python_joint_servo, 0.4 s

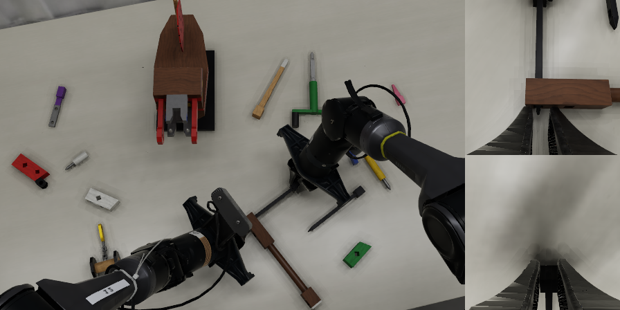R joints 19 119 -69 20 51 66, 317 -137 18, -13 23 -97, -87 -49 0, 13. L joints -47 112 -41 34 -18 -22, 248 -18 18, 31 -56 -77, -88 -48 0, 13. Camera 76 18 904, 33 -4 -94, -13 -99 0
right.servo_j([0.324, 2.070, -1.206, 0.343, 0.889, 1.145])
right.gripper.move(0.013)
left.servo_j([-0.816, 1.950, -0.716, 0.597, -0.306, -0.381])
left.gripper.move(0.013)

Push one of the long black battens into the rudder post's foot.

right.servo_j([0.358, 2.063, -1.195, 0.352, 0.876, 1.170])
right.gripper.move(0.000)
